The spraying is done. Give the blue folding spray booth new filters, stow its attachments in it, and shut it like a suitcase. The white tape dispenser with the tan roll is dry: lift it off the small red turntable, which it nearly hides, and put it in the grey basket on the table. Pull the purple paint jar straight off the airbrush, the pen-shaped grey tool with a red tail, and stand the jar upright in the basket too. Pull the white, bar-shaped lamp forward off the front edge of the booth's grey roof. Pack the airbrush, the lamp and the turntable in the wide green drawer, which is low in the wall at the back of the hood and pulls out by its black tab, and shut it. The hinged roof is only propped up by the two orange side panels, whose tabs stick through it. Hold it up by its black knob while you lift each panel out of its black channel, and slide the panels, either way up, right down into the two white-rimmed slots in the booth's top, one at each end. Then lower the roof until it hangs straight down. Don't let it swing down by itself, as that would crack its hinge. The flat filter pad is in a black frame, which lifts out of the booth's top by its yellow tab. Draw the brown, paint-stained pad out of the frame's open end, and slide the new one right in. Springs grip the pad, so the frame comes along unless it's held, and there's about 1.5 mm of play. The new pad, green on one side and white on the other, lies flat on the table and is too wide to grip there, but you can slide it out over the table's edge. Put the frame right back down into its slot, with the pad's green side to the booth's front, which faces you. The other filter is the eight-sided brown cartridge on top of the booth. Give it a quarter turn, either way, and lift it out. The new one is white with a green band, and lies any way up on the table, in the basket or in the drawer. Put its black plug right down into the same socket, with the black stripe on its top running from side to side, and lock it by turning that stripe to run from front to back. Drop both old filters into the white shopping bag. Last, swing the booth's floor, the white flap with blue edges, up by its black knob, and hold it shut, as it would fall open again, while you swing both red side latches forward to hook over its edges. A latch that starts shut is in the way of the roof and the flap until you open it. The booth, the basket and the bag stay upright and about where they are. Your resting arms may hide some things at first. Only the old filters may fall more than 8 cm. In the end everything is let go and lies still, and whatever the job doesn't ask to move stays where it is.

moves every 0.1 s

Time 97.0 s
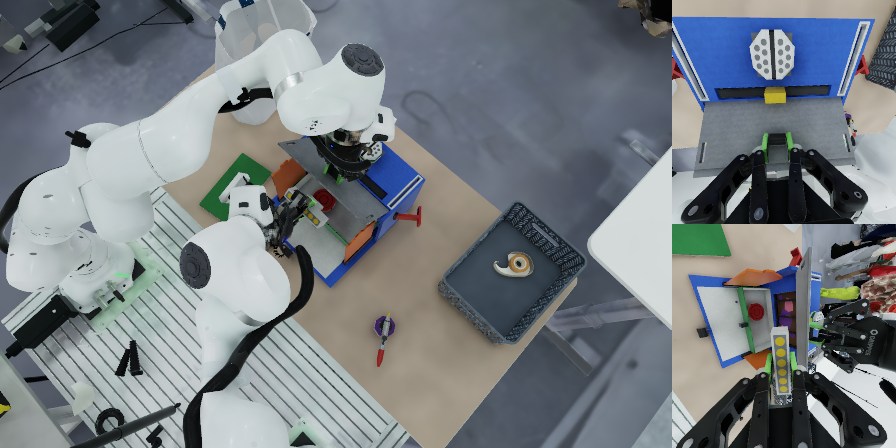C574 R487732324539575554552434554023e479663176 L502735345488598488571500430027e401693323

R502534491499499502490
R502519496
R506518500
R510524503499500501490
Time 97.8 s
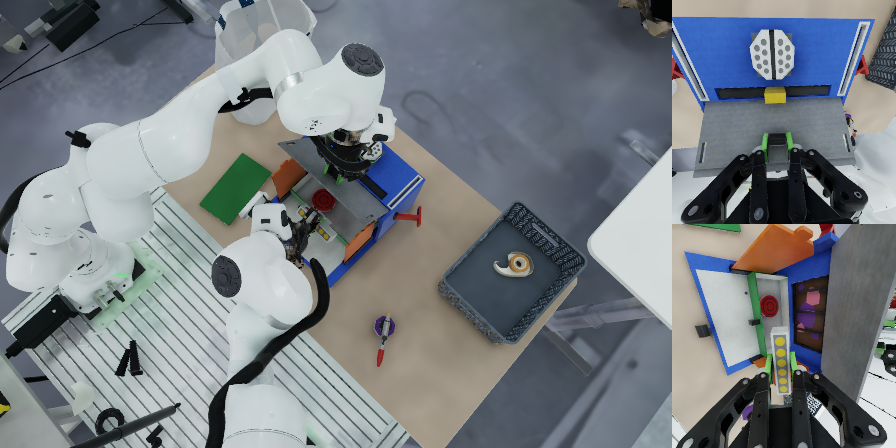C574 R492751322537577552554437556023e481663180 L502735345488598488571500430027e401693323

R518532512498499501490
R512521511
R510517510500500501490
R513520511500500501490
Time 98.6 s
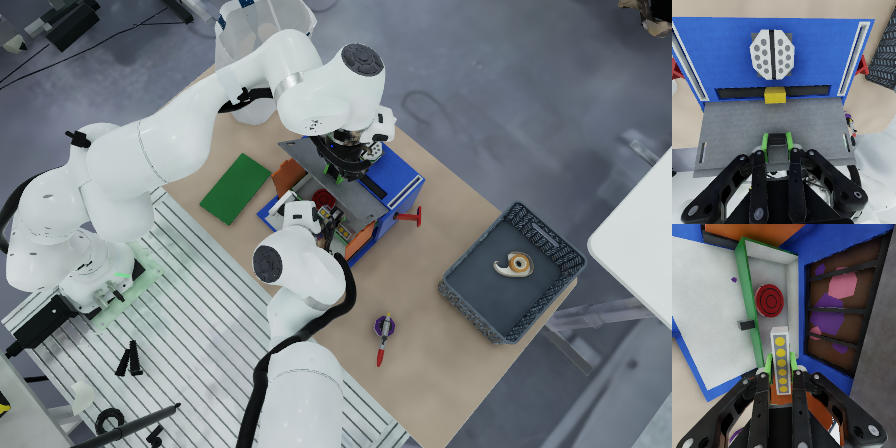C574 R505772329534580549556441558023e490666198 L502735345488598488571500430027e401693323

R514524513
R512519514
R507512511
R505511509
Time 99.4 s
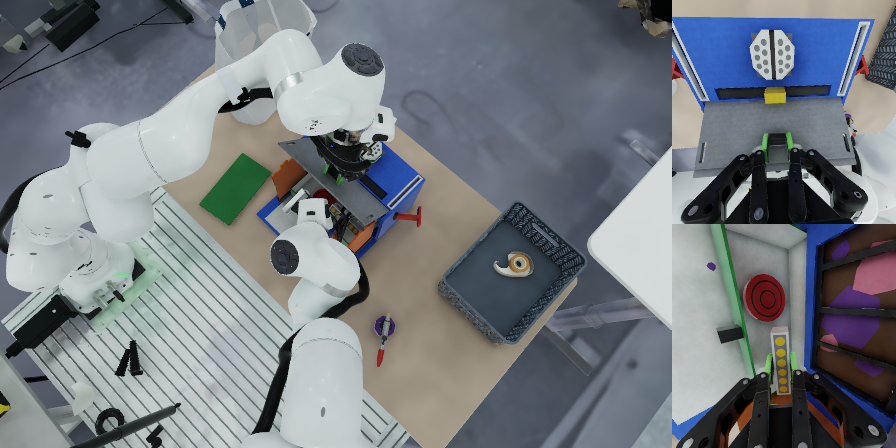C574 R510783334534580549556441558023e496670208 L502735345488598488571500430027e401693323

R504507507
R503506506
R502506506
R502505505
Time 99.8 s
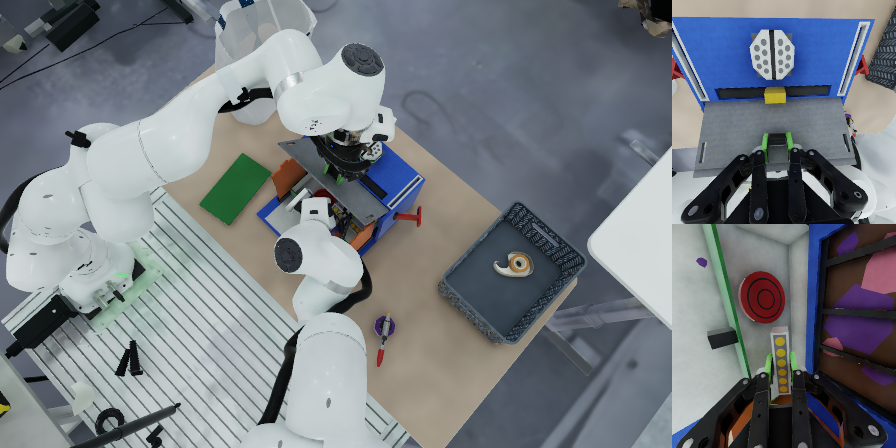C574 R512785336534580549556441558023e497672210 L502735345488598488571500430027e401693323

R501503504
R500501503
R500500503
R500500503
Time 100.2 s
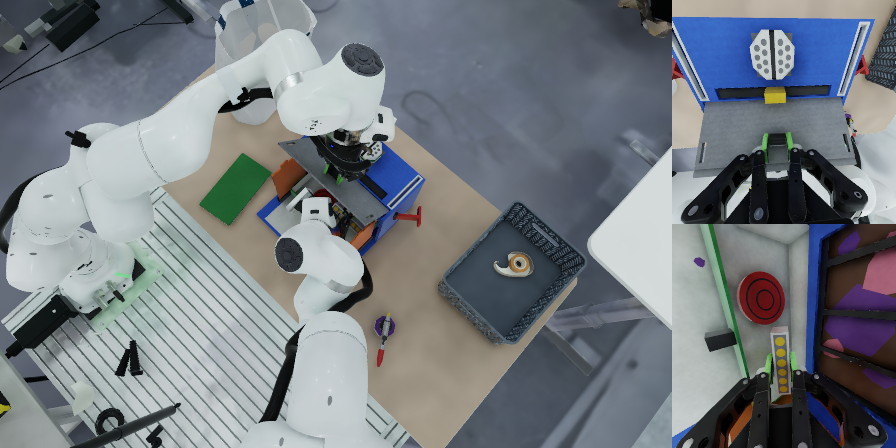C574 R512785336534580549556441558023e497672211 L502735345488598488571500430027e401693323

hold
hold
hold
hold
R500500500499500500514
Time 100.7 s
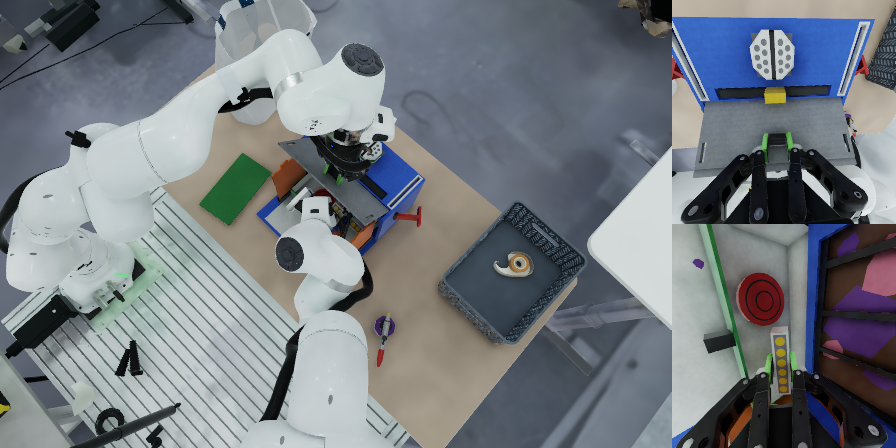C574 R512786337534580549556441558023e497672211 L502735345488598488571500430027e401693323

R500500500499500500508
R500500500499500500508
hold
hold
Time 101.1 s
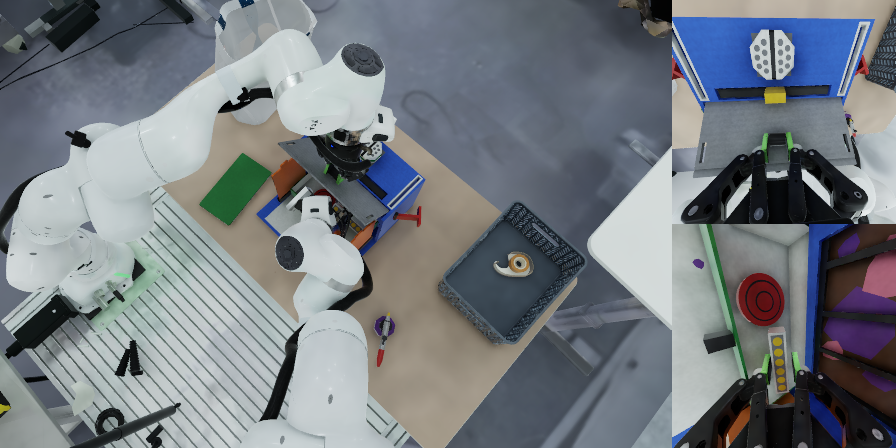C574 R512786337534581549556441559030e497672211 L502735345488598488571500430027e401693323

hold
hold
hold
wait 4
R493485490
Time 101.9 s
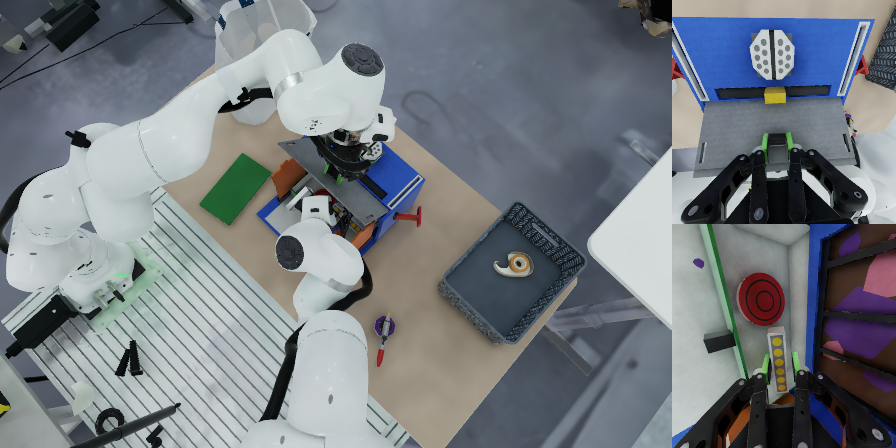C574 R512785336534581548556442559030e496671209 L502735345488598488571500430027e401693323

R486470480
R482463472498495497493
R483469471495491494493
R487481476493488493495
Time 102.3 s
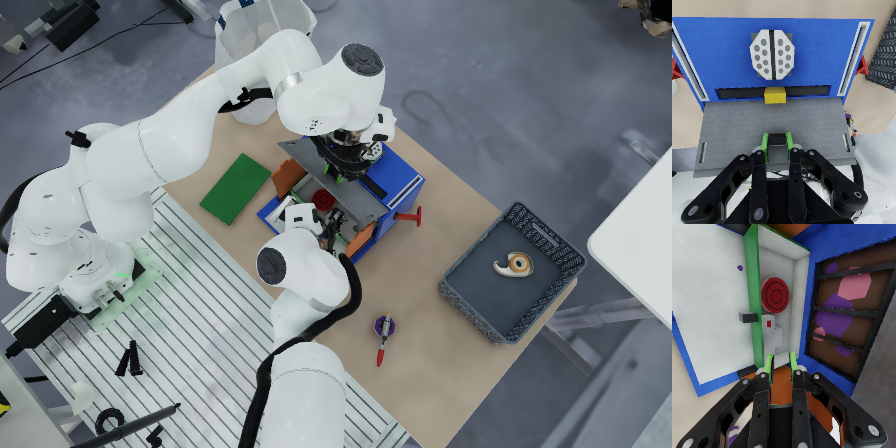C574 R505772327534581548545441567023e489666196 L502735345488598488571500430027e401693323

R488485480492486492500
R488487481492486492500
R488486482492486492500
R488485481492486492500
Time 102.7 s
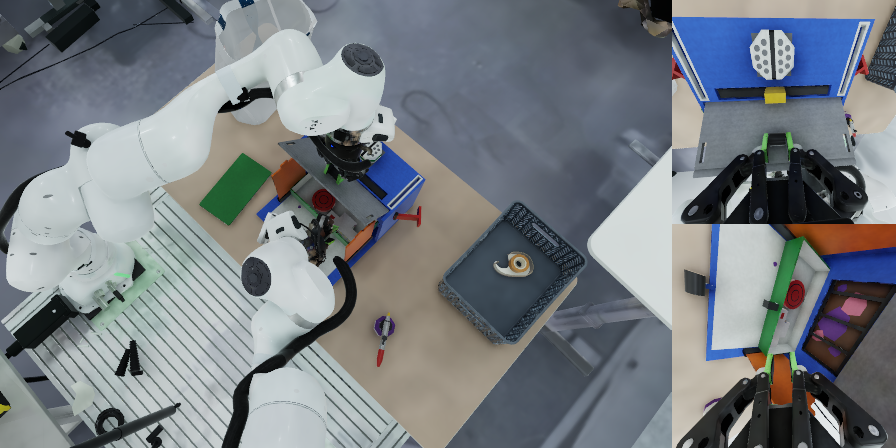C574 R500765319534582546521446581023e484663186 L502735345488598488571500430027e401693323

R489486481492486492500
R489487481493486491500
R489486481493486491500
R490486482493486492500
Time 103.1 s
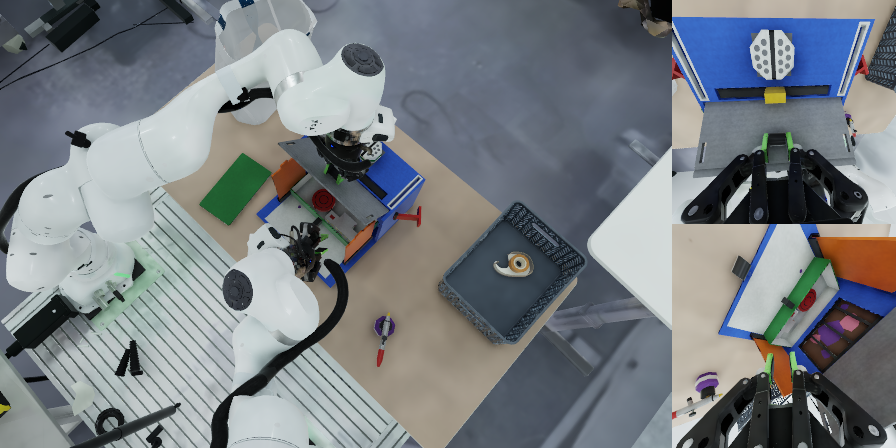C574 R495759312536582544495454589023e480663176 L502735345488598488571500430027e401693323

R492485483492486492500
R497487486492486492500
R499488488493486492500
R504487492493485492500
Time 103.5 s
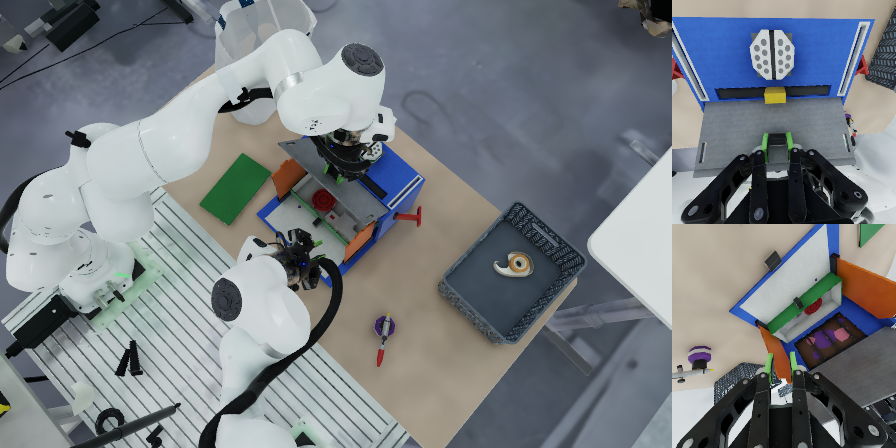C574 R494754307537582543473465590023e479663168 L502735345488598488571500430027e401693323

R507487493493486492500
R512488497492486492500
R516489500492485491500
R520489503493486492500
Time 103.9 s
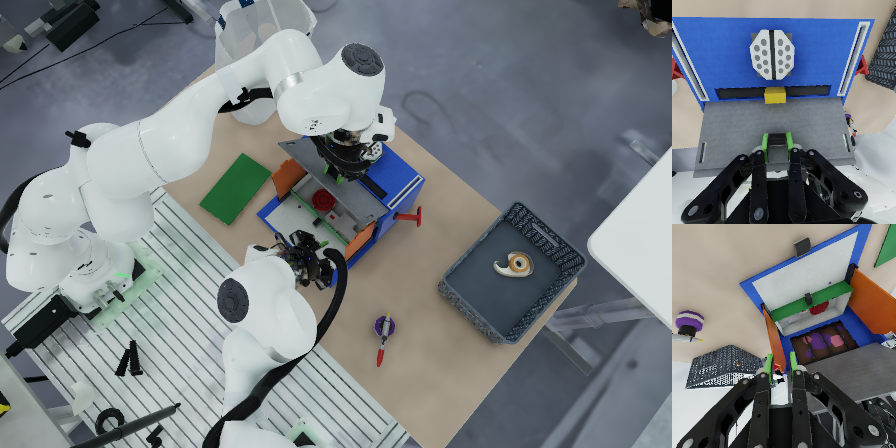C574 R498749305539582541450481584023e480663165 L502735345488598488571500430027e401693323

R521488504493486492500
R522488505493486492500
R521489505493486492500
R518501508496491494500
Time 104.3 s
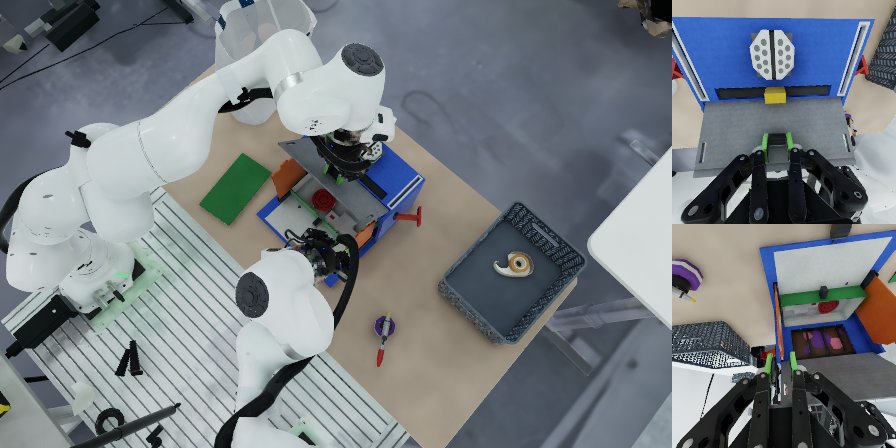C574 R509745307541582541431499572023e482663166 L502735345488598488571500430027e401693323

R514511510498496497500
R509513510
R507508508
R505505505
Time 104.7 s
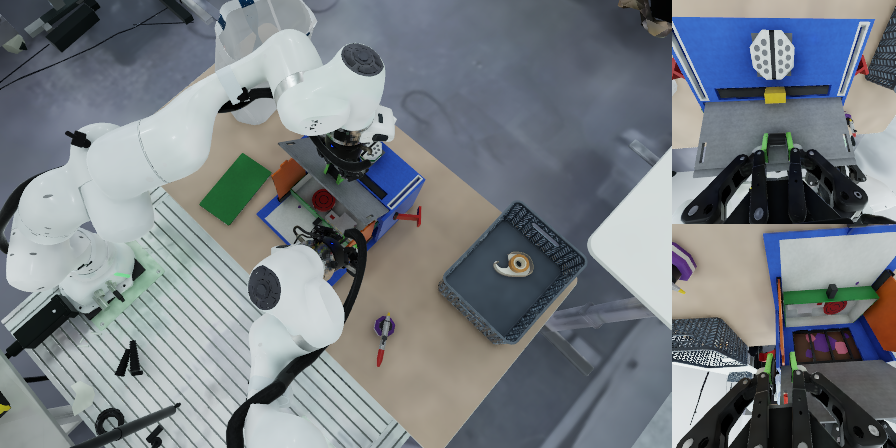C574 R512749310541582540429501570023e484663171 L502735345488598488571500430027e401693323

R504508505
R504507505
R504506505
R503505504
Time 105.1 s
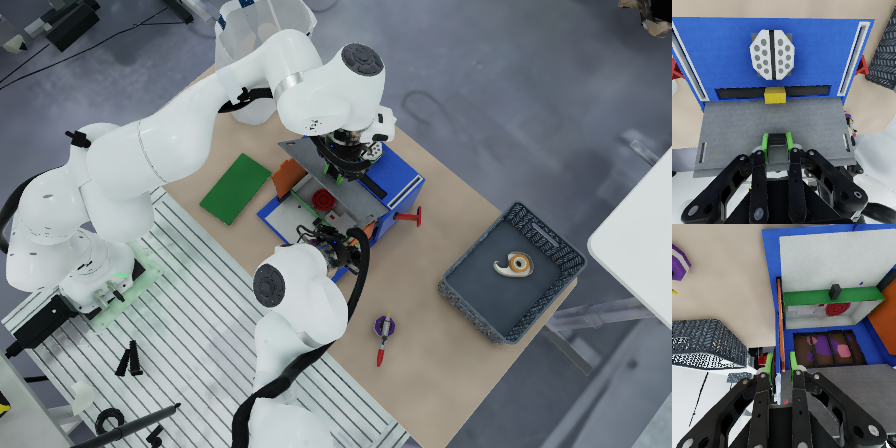C574 R514752312541582540429501570023e484663173 L502735345488598488571500430027e401693323

R503506504
R503504504
R502502503501499500477
R501500502501499500477
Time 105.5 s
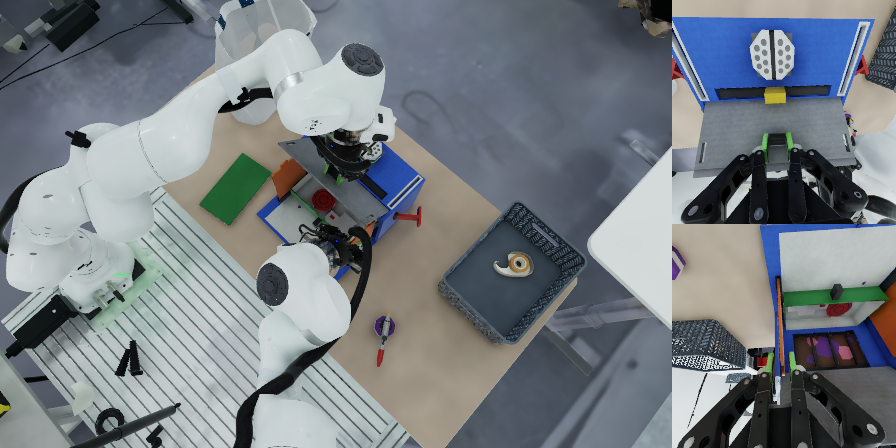C574 R514754313541582541428501570015e485663175 L502735345488598488571500430027e401693323

R501500501501500500480
R501500500500500500489
hold
hold
hold
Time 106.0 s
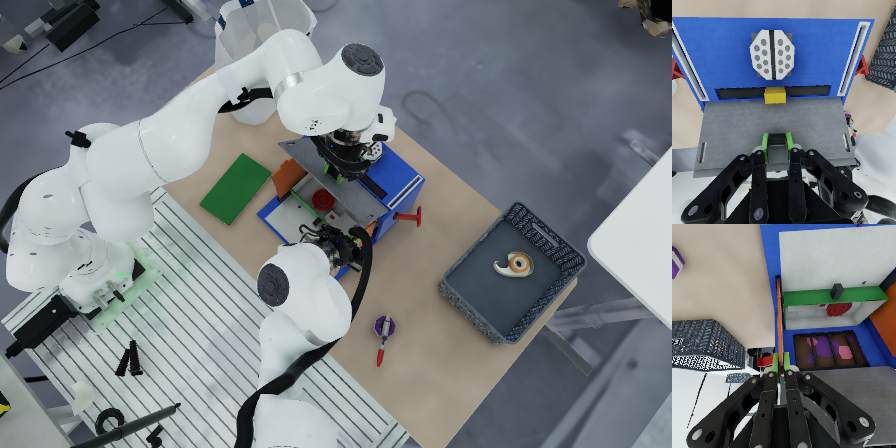C574 R514753313541581541428501570004e485663175 L502735345488598488571500430027e401693323

hold
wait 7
R499491500 L500499499
R499483500 L499499499
R500477500 L499499499
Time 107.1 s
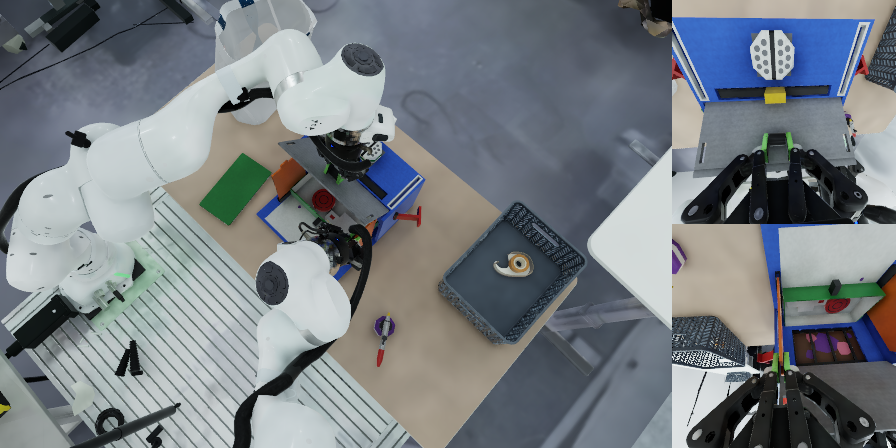C574 R515749313541581541428501570004e485663173 L502735345488599488571500430027e401693323

R500479499 L499499499
R506484487 L499499499
R512485475 L499499499
R512489475 L499499499
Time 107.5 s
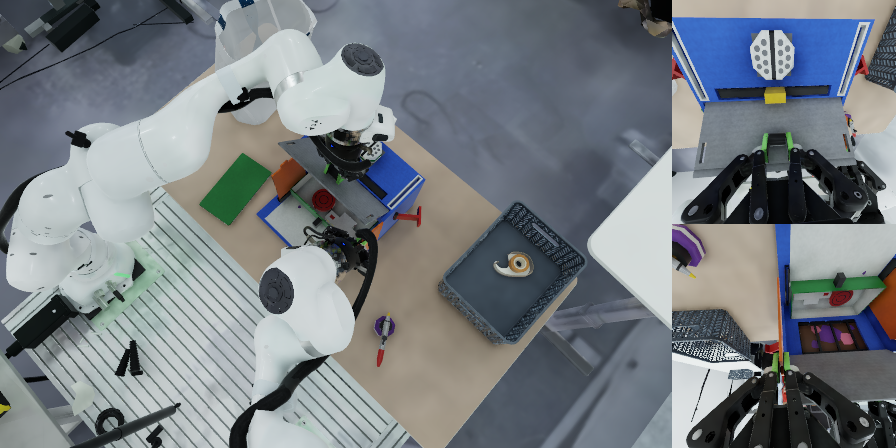C574 R518742307541581541428501570004e484663166 L502735345488599488571500430027e399692322

R507487482 L498501498504500496490
R506484486 L497502497508500493490
R506472489 L494505494509500491490
R503466494 L493506494508500492490
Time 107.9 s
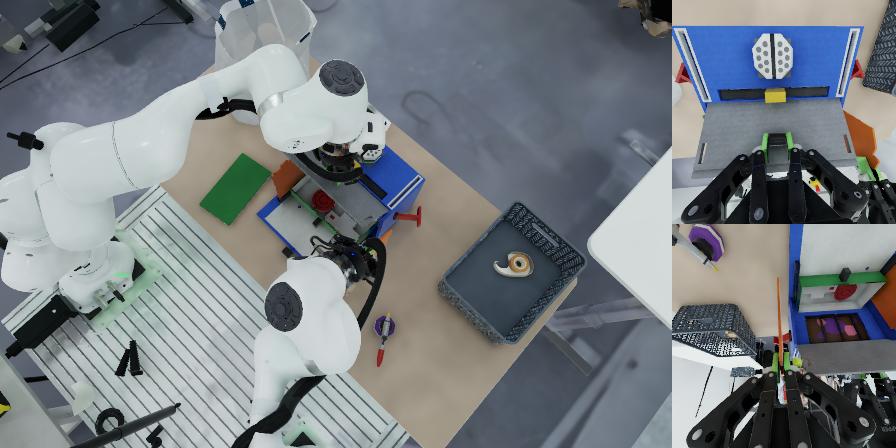C574 R521733302541581541428501570004e483664158 L501736344498600498571500430027e389681316

R500468500 L496504496508500492490
R500483501 L494507495506500494490
R500496499 L491511492505500495490
R498502499 L491516491504500496490
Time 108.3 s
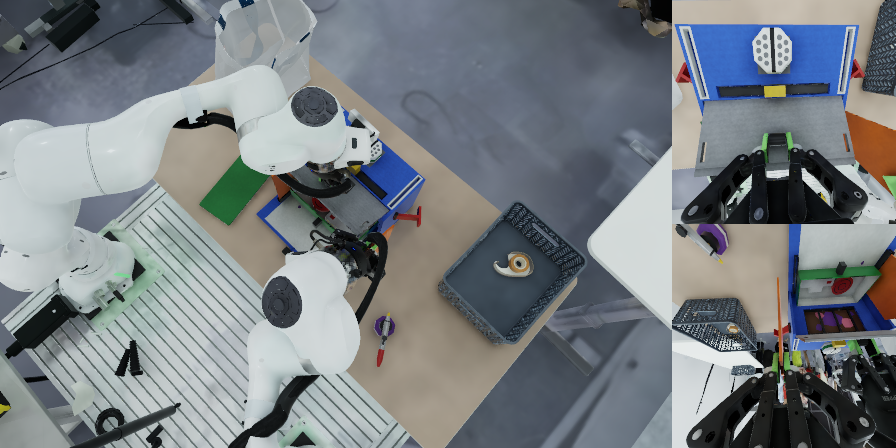C574 R522727302541582541428501570004e484664156 L499739341506600507571500430027e378673313

L491518491503500497490
L492520493502500498490
L495519495502500498490
R500486500 L497511498502500498518
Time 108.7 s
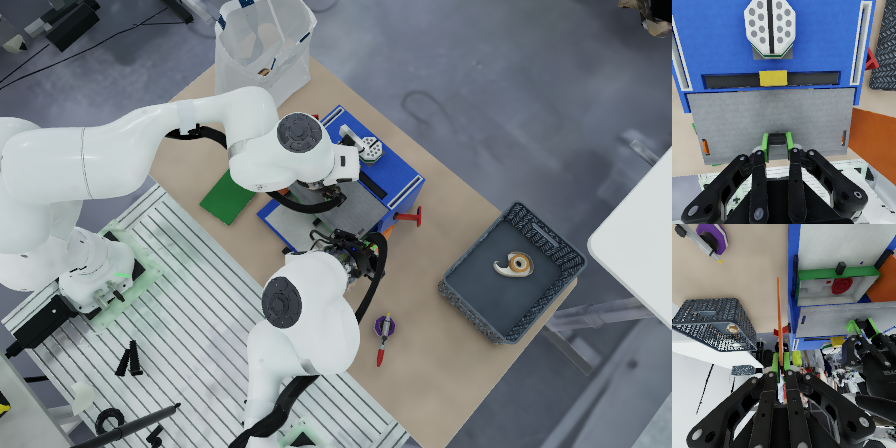C574 R522726303541581541428501570004e484664156 L496747339509599510571500430027e372670313

R501473500 L499502500501500499518
R502466499 L500499500500500500518
R502469500 L500498500500500500511
R504472503 L496482497
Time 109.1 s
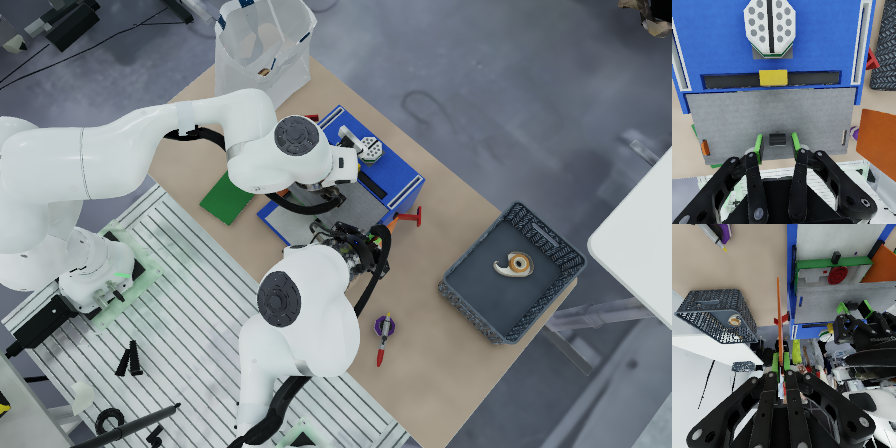C574 R522713303541581542428501570004e484665156 L496747339510599510571500429044e371669313

R505471505 L492465494
R505476509 L482465495500505501500
R506479512 L477479500500510501500
R507485515500499500496 L472493504500514501500
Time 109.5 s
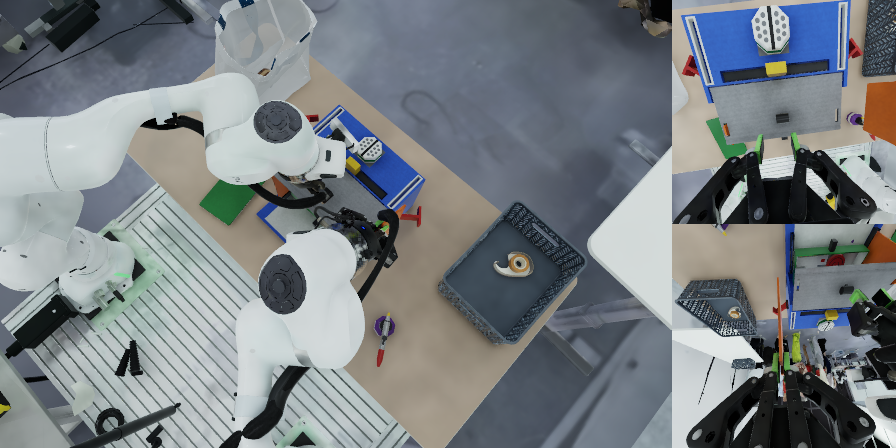C574 R525703306541581542428501569004e484664159 L489735338511599509563501422044e363667315

R508487516501499499496 L467493505500516500500
R505494511 L476495503500510500500
R508496516 L476495503500511499500
R512496523501501499496 L473495503500517500500
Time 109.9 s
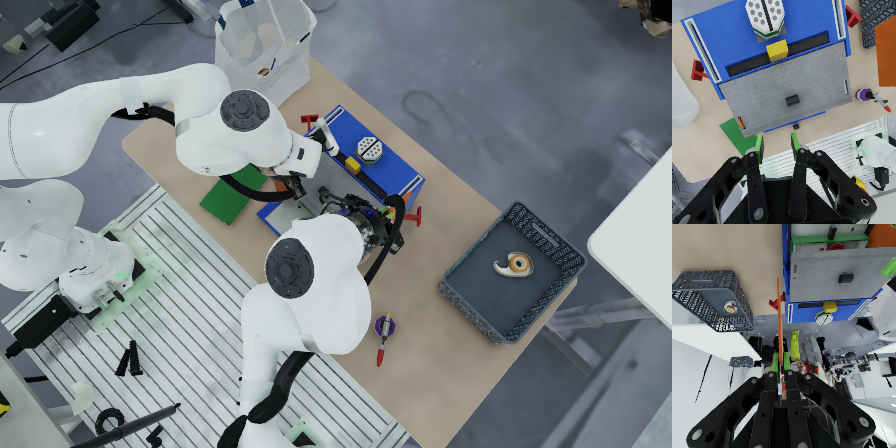C574 R528700312541580543428500569004e486663164 L478733339512599507545501411044e352664318

R511497519 L477495502499511500500
R509498519501500498496 L482495501500510500500
R510496522 L485498497501516501500
R515497531502500498496 L482497493500519500493
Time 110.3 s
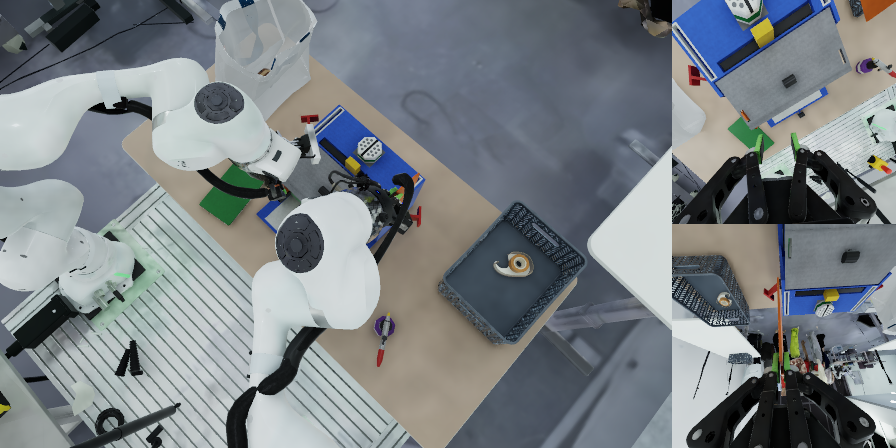C574 R531698320543579544428500569004e487663172 L471732339513599505528501404044e344663320

R517500533 L482496494499519500493
R513499526501500498496 L487499492500518500495
R511499522501500498496 L489499491500518500500
R506500513 L492498495500510500500
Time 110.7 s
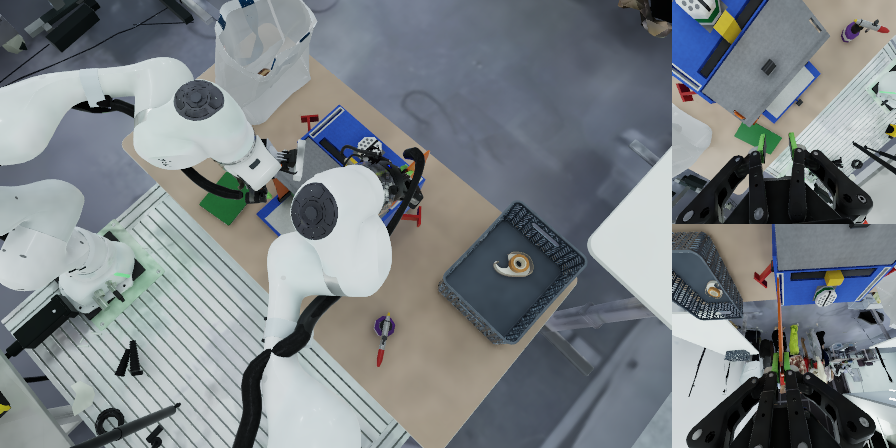C574 R537699332544577545428501569004e489663183 L465730336515599500499501400036e336663322

R506503510 L491498496499511500500
R505503509 L490499493500517501500
R505508510 L488497491499517501500
R504510507 L489497493499514500500
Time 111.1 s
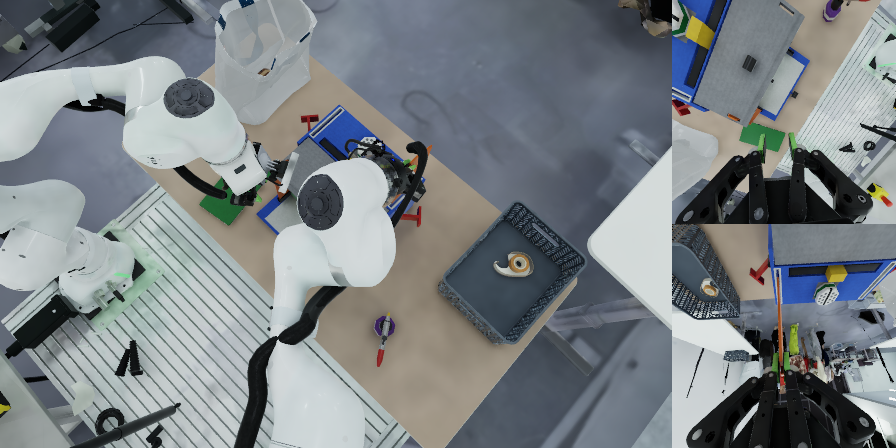C574 R538701336544577545428501569004e490664187 L461730334514599497476501403036e333663324

R502508502 L492498495499511500500
R502506501 L493499495500508500500
R502507501 L494499496500507500500
R502507501 L494499497500507501500
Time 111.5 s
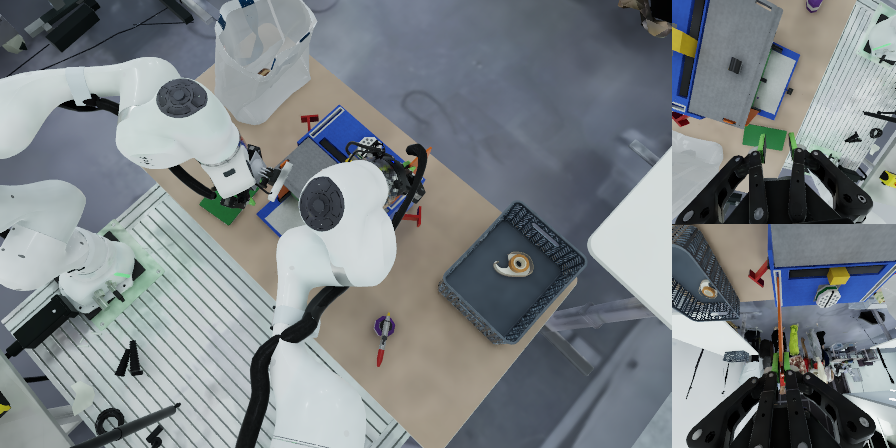C574 R539704336544577545428501569004e490664187 L459730332514599495464501407036e330663325

R501507501 L494499498500507501500
R501505501 L496498498500505500500
R501503501 L498498498
hold
